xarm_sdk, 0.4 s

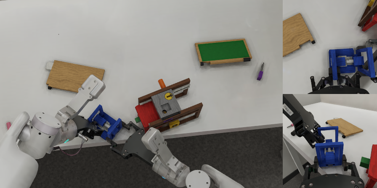R 516 114 25, 67 72 -17, 73 -69 -1, 51. L 550 185 40, 37 -34 -87, -68 -74 0, 7. Camera 193 89 1060, 38 -5 -92, -12 -99 0
right.set_servo_cartesian([516.2, 114.3, 25.0, -175.1, -80.1, 41.8])
right.set_gripper_position(616)
left.set_servo_cartesian([549.5, 184.7, 39.5, 179.8, -30.1, -42.4])
left.set_gripper_position(90)

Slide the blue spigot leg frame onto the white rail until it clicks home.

right.set_servo_cartesian([517.9, 116.5, 25.0, -174.9, -80.0, 41.8])
right.set_gripper_position(121)
left.set_servo_cartesian([549.5, 184.9, 39.5, 179.9, -30.0, -42.5])
left.set_gripper_position(0)
